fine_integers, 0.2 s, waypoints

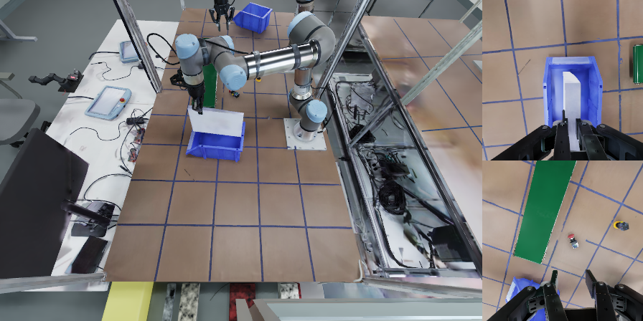R 534 -33 426, -5 17 -98, -92 -39 -2, 45. L 615 501 335, 0 0 -100, -8 -100 0, 13. Camera 446 1133 1019, -3 -48 -88, -100 -1 4
53365,-3298,42582,-25194,16678,2111,4471,61519,50061,33517,31377,-1194,40,1251

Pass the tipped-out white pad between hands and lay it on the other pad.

51441,-5420,44242,-24270,17645,2805,4489,61511,50057,33512,31380,-1190,38,30
